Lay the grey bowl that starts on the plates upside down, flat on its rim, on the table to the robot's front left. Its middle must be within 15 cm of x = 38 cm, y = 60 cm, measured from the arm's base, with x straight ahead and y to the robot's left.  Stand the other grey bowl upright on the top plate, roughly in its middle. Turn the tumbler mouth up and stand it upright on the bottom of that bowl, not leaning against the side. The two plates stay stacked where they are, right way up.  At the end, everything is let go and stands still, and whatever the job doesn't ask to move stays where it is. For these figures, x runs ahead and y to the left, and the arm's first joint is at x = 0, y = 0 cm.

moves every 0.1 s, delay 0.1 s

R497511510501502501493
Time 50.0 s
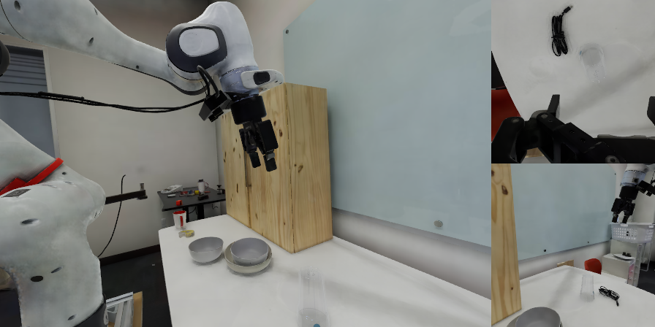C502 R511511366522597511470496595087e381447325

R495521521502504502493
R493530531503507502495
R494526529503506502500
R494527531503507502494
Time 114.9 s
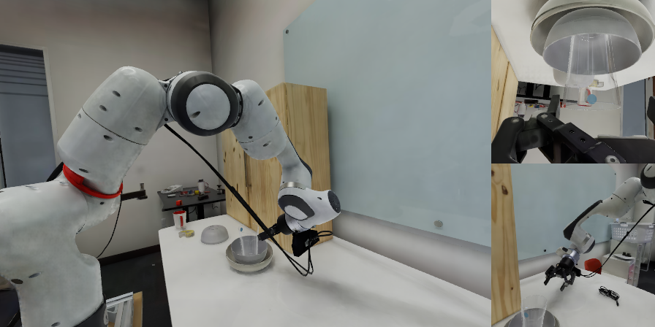C502 R515583450446552566425507434087e477472349

R501502501
R502501501
R502501501
R502501501
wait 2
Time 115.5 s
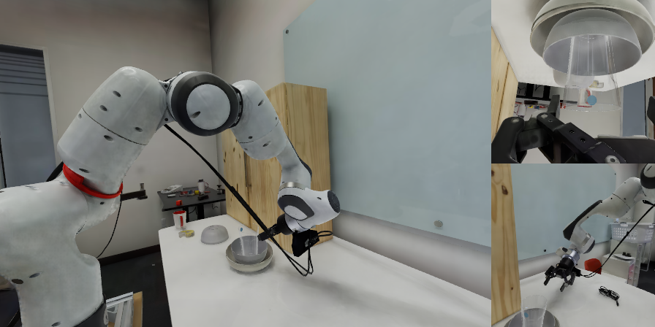C502 R515583450446552566425507434087e477472349

hold
hold
hold
hold
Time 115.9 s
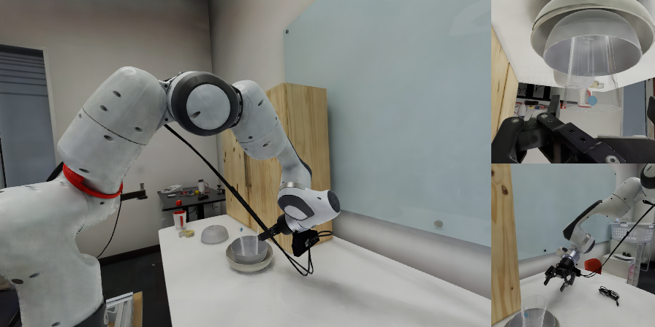C502 R515583450446552566425507434087e477472349

hold
hold
hold
hold
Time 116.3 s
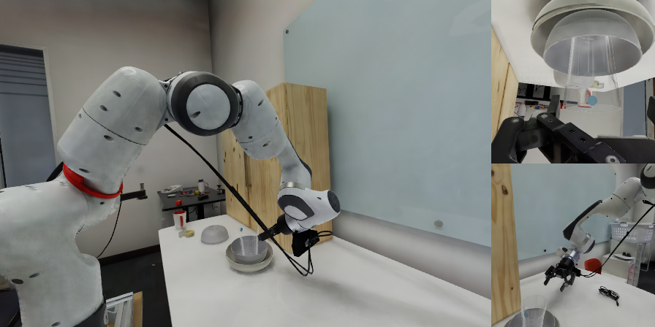C502 R515583450446552566425507434087e477472349

hold
hold
hold
hold
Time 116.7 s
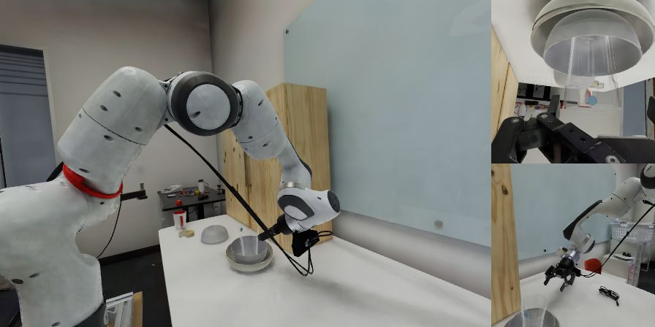C502 R515583450446552566425507434087e477472349

done
